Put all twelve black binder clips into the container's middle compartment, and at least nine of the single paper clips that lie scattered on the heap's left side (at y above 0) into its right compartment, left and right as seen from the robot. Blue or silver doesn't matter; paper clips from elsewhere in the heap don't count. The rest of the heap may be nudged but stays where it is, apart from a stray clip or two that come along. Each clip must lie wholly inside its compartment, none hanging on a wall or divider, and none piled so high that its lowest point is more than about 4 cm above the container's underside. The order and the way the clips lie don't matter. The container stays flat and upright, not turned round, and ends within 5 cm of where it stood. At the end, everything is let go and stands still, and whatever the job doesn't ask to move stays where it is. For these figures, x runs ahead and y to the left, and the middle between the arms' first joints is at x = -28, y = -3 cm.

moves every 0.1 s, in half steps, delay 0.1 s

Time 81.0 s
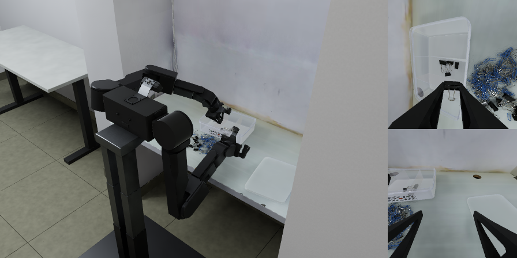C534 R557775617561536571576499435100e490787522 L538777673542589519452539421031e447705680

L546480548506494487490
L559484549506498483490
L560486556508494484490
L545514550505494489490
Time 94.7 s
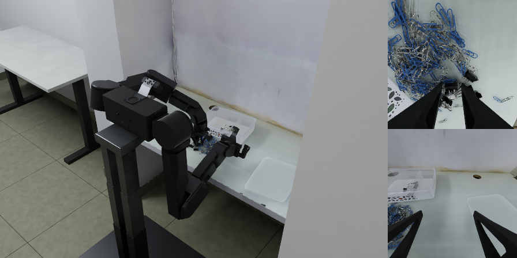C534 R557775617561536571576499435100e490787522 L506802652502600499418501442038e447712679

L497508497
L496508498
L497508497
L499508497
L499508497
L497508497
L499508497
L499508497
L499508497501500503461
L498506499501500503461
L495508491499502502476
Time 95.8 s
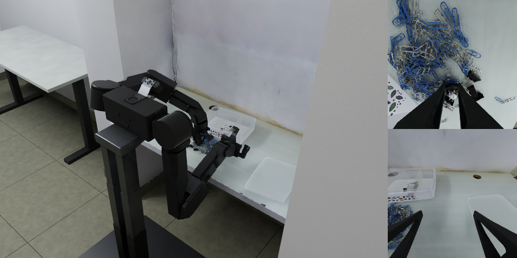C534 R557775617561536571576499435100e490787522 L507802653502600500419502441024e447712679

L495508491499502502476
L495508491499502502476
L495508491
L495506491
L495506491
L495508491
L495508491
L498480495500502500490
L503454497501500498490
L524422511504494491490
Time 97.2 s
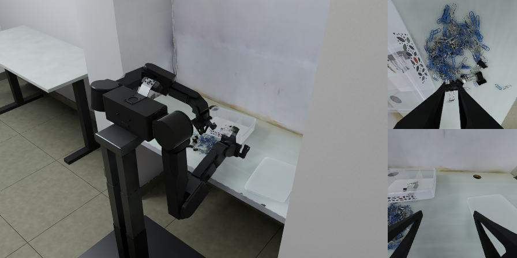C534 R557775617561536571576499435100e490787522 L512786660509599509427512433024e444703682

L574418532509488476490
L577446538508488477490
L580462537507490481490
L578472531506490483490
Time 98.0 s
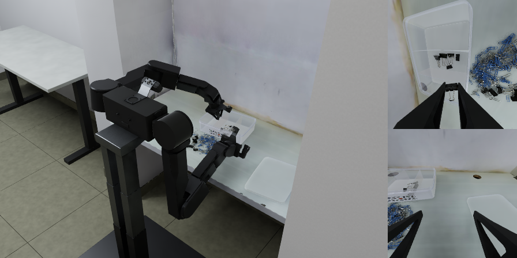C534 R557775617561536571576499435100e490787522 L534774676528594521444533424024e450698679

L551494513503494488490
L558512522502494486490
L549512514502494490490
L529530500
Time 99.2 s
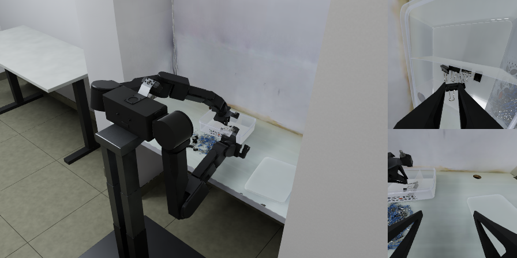C534 R557775617561536571576499435100e490787522 L547791686536589527455542421024e462710668

L517506488
L517502488
L517504486
L516506483
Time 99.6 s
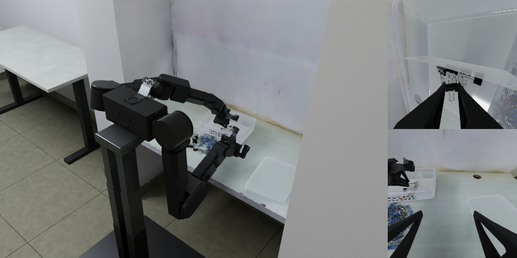C534 R557775617561536571576499435100e490787522 L547795687536589527455542421024e463712667

L516504483
L516498483
L517492486
L518488484
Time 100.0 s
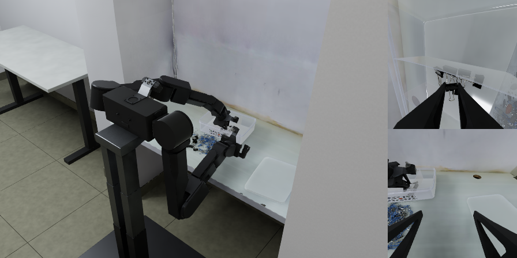C534 R557775617561536571576499435100e490787522 L547797687535589527455542421024e464714666

L516488483
L517488482
L517488482
L517488482
L517488482
L517488482
L516490485
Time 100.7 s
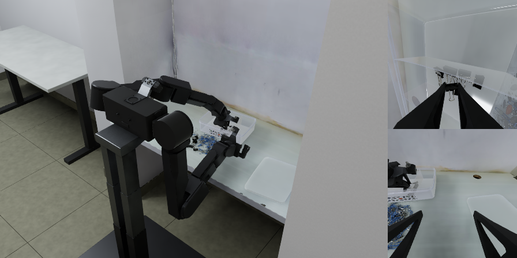C534 R557775617561536571576499435100e490787522 L547797687535589527455542421024e464714666

L511492490
L504494495
L503496499
hold
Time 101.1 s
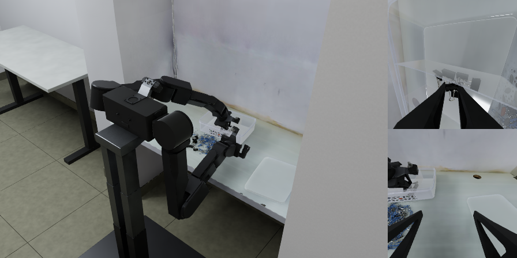C534 R557775617561536571576499435100e490787522 L548797685536589527454542422024e465714665

L502496501
L503496499
L503496499
hold
L502498501500500500514
L500498500500500500507
L501498498500500500505
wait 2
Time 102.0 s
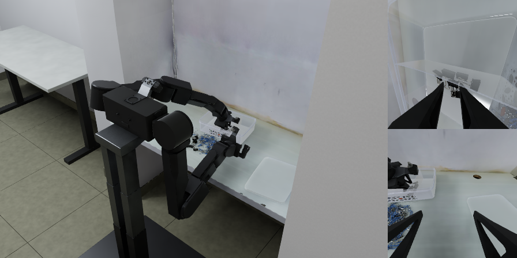C534 R557775617561536571576499435100e490787522 L548797685536589527454542422031e465713665

hold
L492468490
L483434479
L477402469495504496500
L474392470497504497500
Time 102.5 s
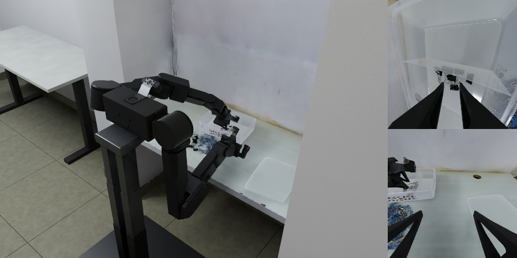C534 R557775617561536571576499435100e490787522 L546793682534590528453542422031e462711668

L469422462497516503500
L467452456497528507500
L460480466499532511500
L454496481500534513500
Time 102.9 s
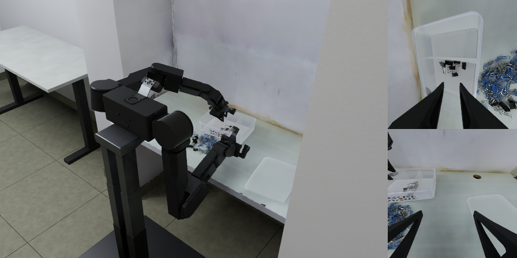C534 R557775617561536571576499435100e490787522 L540776676535591523443540428031e454700676

L452502489502534514500
L454502490502534514500
L455500488500536513500
L455500488501536512500
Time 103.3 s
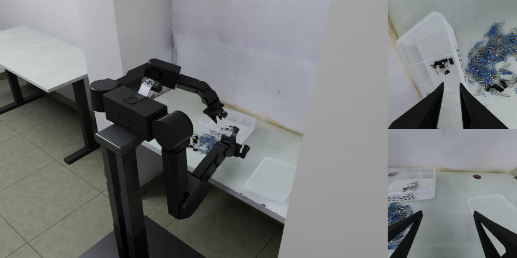C534 R557775617561536571576499435100e490787522 L532776671531594514422533446031e451696678

L451500491501534512500
L450502488499536511500
L455502488500536509500
L454502485498536508500
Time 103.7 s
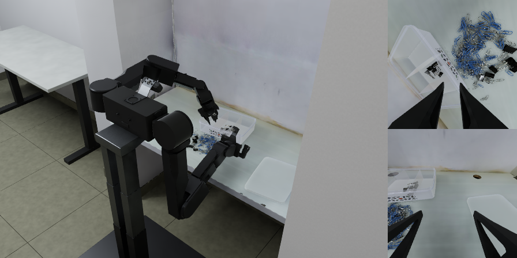C534 R557775617561536571576499435100e490787522 L524777668526596506408527471031e448692679

L453502483498538510500
L452504485498536510500
L457508483497536505500
L456514480495536506500
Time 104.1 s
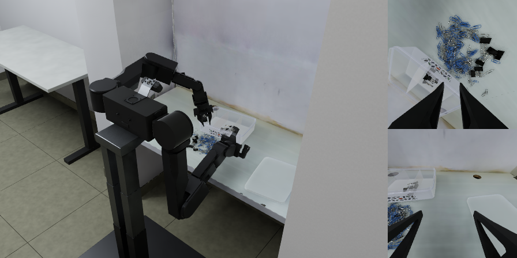C534 R557775617561536571576499435100e490787522 L516778664522598498402522498031e446689680

L453520478495538506500
L456520480496538505500
L453520478493536506500
L455518479494536504500
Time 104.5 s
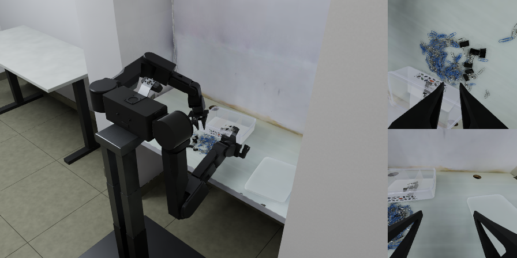C534 R557775617561536571576499435100e490787522 L508782660517598490405519526031e445689681

L456516480494536504500
L454518481494538504500
L463526485495528502500
L471530487497516503500e483532512
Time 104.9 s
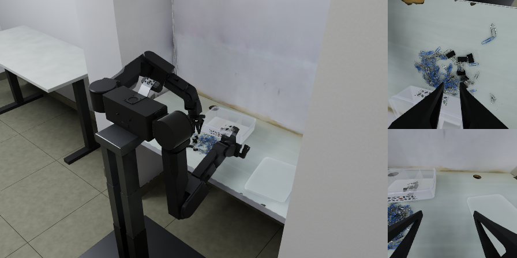C534 R557775617561536571576499435100e490787522 L502786655512598482416520550031e444689682

L479526493497510503500e482538511
L487528481490502502500
L494522493
L499518497
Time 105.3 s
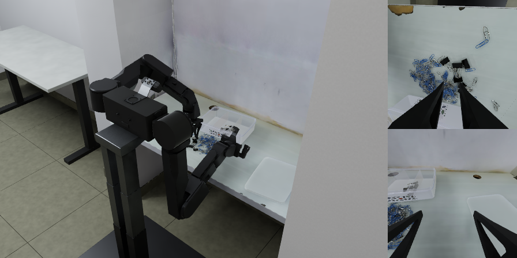C534 R557775617561536571576499435100e490787522 L499790654510597480419520555031e442693683

L499518497e493530506
L499520497e491532505
L502518492
L503516503
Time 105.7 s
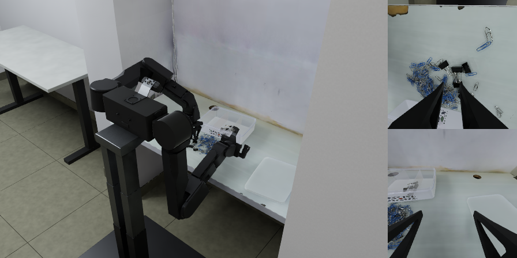C534 R557775617561536571576499435100e490787522 L499794652509597480420519556031e442698683

L503510508
L500508504
L500504504
L500504504
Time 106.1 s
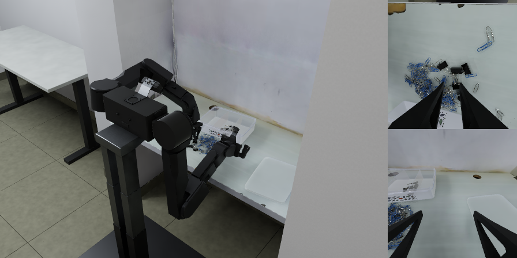C534 R557775617561536571576499435100e490787522 L499795653509597479419519556031e442699683

L500504504
L500504504
L500504504
L500502504
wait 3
L497502497507496503505
L494504493514494508505
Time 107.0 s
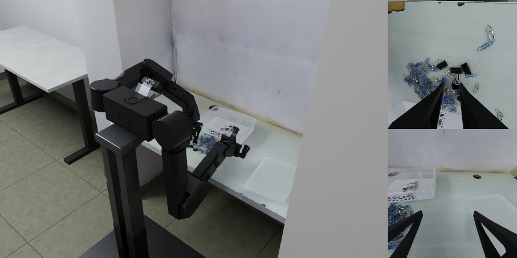C534 R557775617561536571576499435100e490787522 L499796654509598482418518555031e442699683

L496502476507496510500
L499502469506498507500
L494504475509496509500
L493504477508496510500
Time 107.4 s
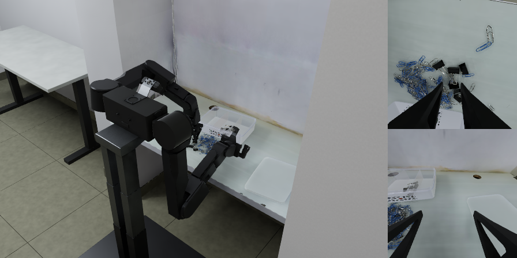C534 R557775617561536571576499435100e490787522 L498796654505599490415510552035e445700682

L497502472507498508500
L497502477511494509500
L497504483507494508500
L501508483505498504500
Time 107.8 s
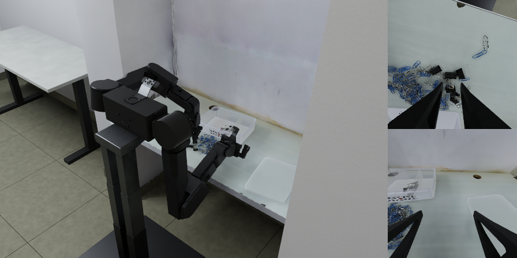C534 R557775617561536571576499435100e490787522 L496797651497600500412498548035e449703679

L498508486506496505500
L500508487
L504510486e521488488
L503510495e518482489
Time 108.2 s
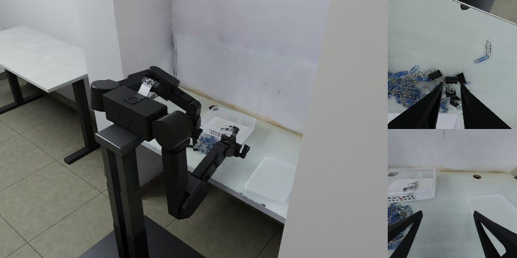C534 R557775617561536571576499435100e490787522 L495800648496600503411495546035e451706678

L497508507505502504500
L502506505
L502510501
L501512498
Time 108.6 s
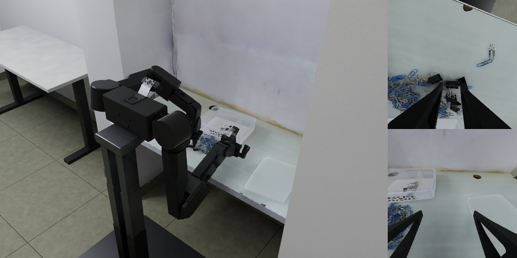C534 R557775617561536571576499435100e490787522 L495802649494600503411494545035e452706677

L501504498
L500502496
L498502495
L498502495
L498502495
L500502496
L498502495
L500502496
L498502495
L500502496
L498502495
L500502496
L498502495
L498502495
L498502495
L498502495
L498502495
L498502495
L498502495
L498502495
L498502495
L498502495
L498502495
L498502495
L498502495
L498504495500502500464
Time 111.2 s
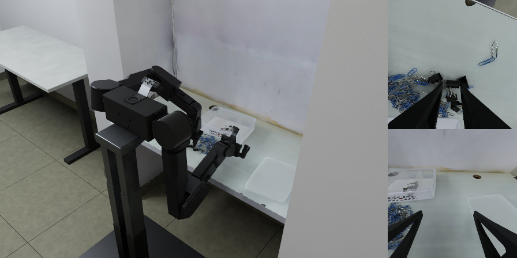C534 R557775617561536571576499435100e490787522 L496802649495600504411494545035e453706676

L495506496500502500464
L495506496499502502476
L495504496499502502476
L495504497500502500476
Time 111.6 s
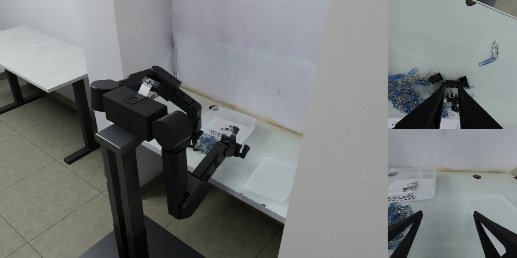C534 R557775617561536571576499435100e490787522 L496802649495600503411494545024e453706676

L495504497
L495504496
L495504496
L495504497
L493504497
L493504497
L493504497
L495504497
L493504497
L497482497501498503490
L501460498500496500490
L517452506500486496490
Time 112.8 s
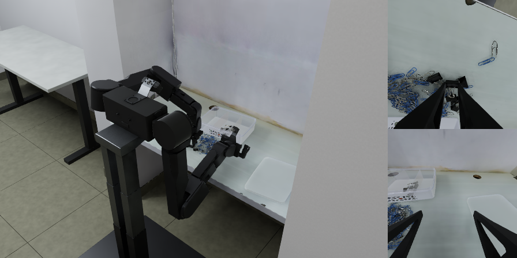C534 R557775617561536571576499435100e490787522 L495801649494600504411493544024e453705676

L531448514502474490490e493466506
L537458526503468488490e496468505
L539462540507466490490
L534466536504462491490
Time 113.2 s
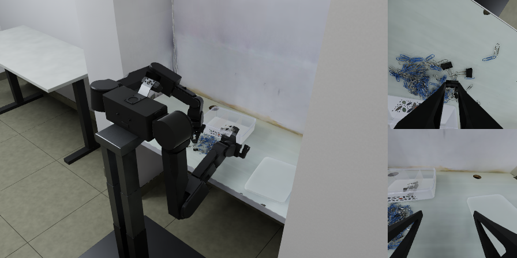C534 R557775617561536571576499435100e490787522 L500794649498600504405497531024e452701677

L537464535503462488490
L538460537501464487490
L538460537501464487490
L537462535501462487490
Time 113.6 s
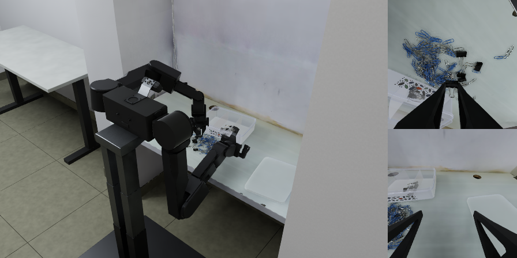C534 R557775617561536571576499435100e490787522 L508787655505600505400504502024e451698678

L536462532501464489490
L535462534501464489490
L539462535501462487490
L538468533497464488490
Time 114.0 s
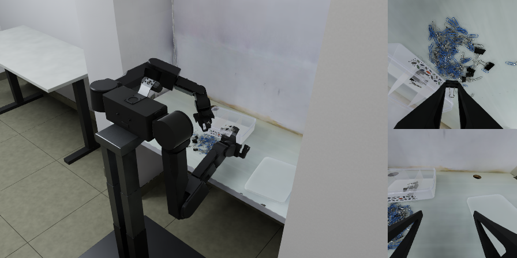C534 R557775617561536571576499435100e490787522 L515781659510599508404512475024e450696678

L540476534497464488490
L542482537497462488490
L542488533495464487490
L544490529495466487490
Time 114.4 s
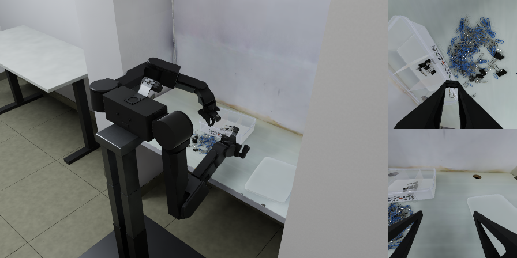C534 R557775617561536571576499435100e490787522 L524777666518598510415521451024e450695679

L541498521493466490490
L544498518492466490490
L549494518492468488490
L545498521492468488490
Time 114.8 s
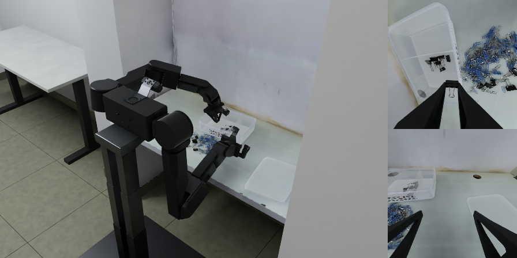C534 R557775617561536571576499435100e490787522 L532776673524596512433525430024e452698678

L544506520492470490490
L538536513492482494490
L533554511495490496490
L520554509498494499490
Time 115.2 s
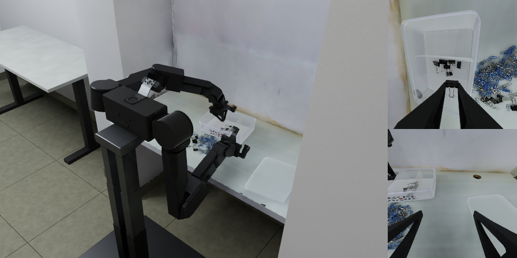C534 R557775617561536571576499435100e490787522 L541779677529595512448526419024e456702675

L514544508
L510536511
L510532507
L506530501
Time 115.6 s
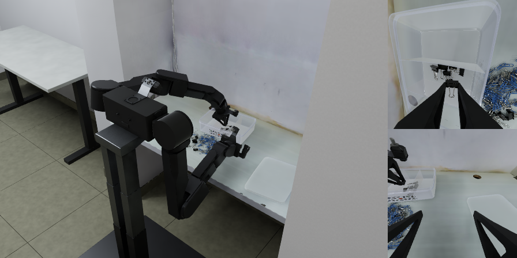C534 R557775617561536571576499435100e490787522 L544787679529595512450526417024e460708670

L506524501
L505518503
L504516502
L504516500
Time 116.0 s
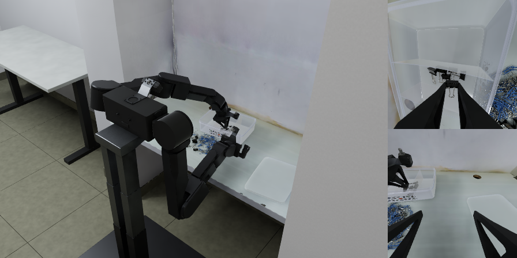C534 R557775617561536571576499435100e490787522 L545791680529595512450526417023e463710668

L503518497
L506518496
L504512495
L502504496
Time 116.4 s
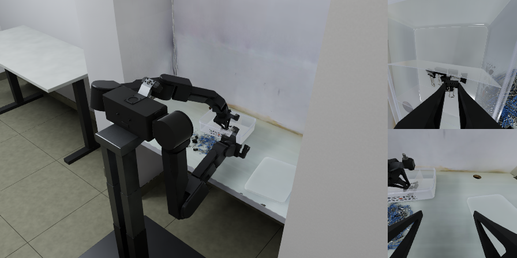C534 R557775617561536571576499435100e490787522 L546794680529595512450526417023e465711666

hold
hold
hold
hold
hold
hold
L502500496
L502500496
hold
L502498496
L502498496
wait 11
L501500498500500500514
L500500500500500500508
L501500498500500500506
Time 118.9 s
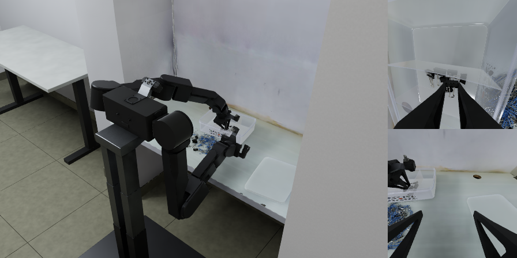C534 R557775617561536571576499435100e490787522 L545795680529595512450526417027e465712665

hold
hold
hold
L493470492
L484440486
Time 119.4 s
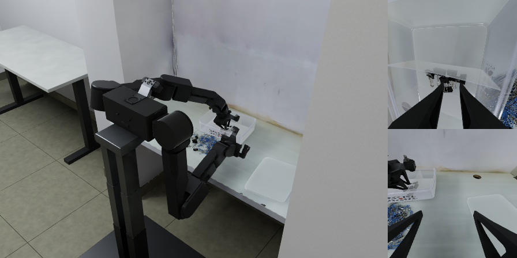C534 R557775617561536571576499435100e490787522 L545795679528595513449526418031e464711666

L475416482
L470404493501504498500
L462436474501518503500
L458468457501526507500
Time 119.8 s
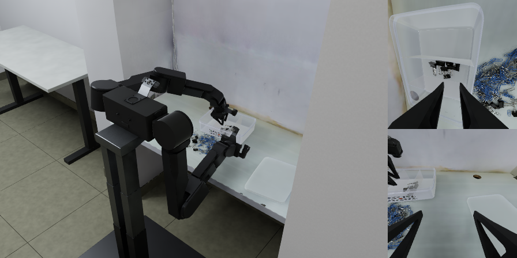C534 R557775617561536571576499435100e490787522 L540781675526596513447526419031e457705674

L447492453501530512500
L442502458502532514500
L437510464504534515500
L443504467503534512500
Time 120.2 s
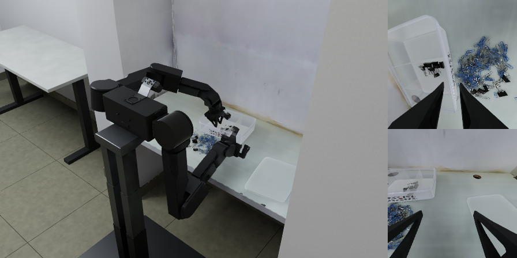C534 R557775617561536571576499435100e490787522 L531779664520598508428520434031e452701677

L442508469503532512500
L442514469503532512500
L443520467501534512500
L444522470501534512500
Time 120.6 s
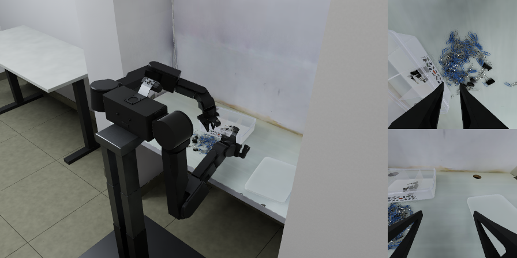C534 R557775617561536571576499435100e490787522 L520782655513599505412514455031e451700678

L444524470500532513500
L444528470499532513500
L444530468499532511500
L448526469498528510500
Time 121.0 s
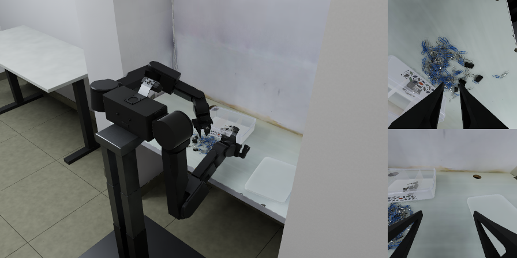C534 R557775617561536571576499435100e490787522 L510785647507600503403507479031e451700678

L462522478496518509500
L474528490499510506500e503510499
L482532496501508503500
L480532491500510504500
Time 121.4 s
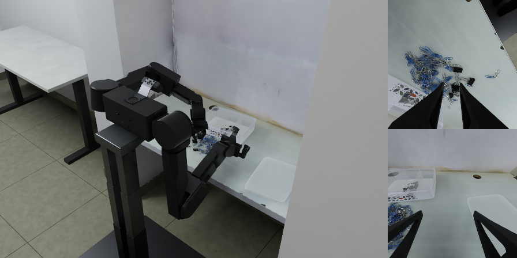C534 R557775617561536571576499435100e490787522 L504790644503600501400503491031e451702678

L487530490498506504500
L494524495
L497522501
L497520505
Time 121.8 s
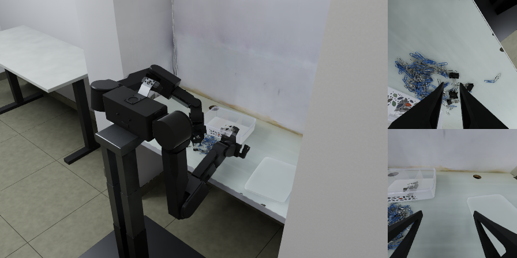C534 R557775617561536571576499435100e490787522 L502794641501600500400501496031e451705677

L499522506
L500522509
L500520509
L500514509
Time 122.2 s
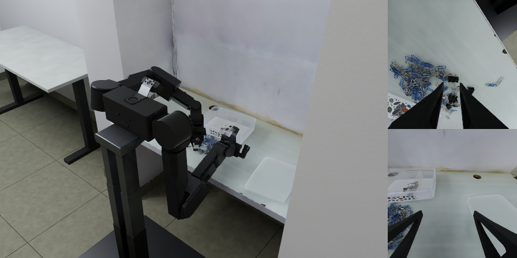C534 R557775617561536571576499435100e490787522 L502797641501600500400501497031e452707677

L502510510
L501508512
L501508512
L499506511
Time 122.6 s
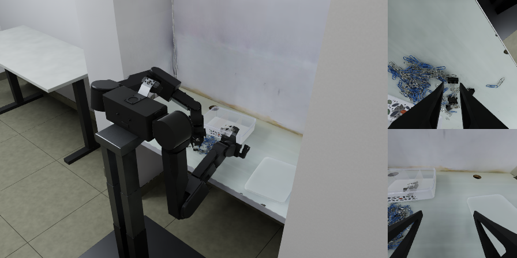C534 R557775617561536571576499435100e490787522 L502798641501600500400501496031e452707677

L499506511
L500506509
L500506509
L500506509
L500506509
L500506509
L499506506
L499504506
L500502504
hold
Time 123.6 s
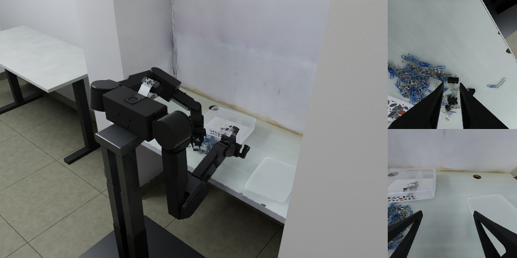C534 R557775617561536571576499435100e490787522 L502799642501600500400501495031e452708677

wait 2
L499502506500500500489
L497504512500500500489
L497504512500498500495
L497504512
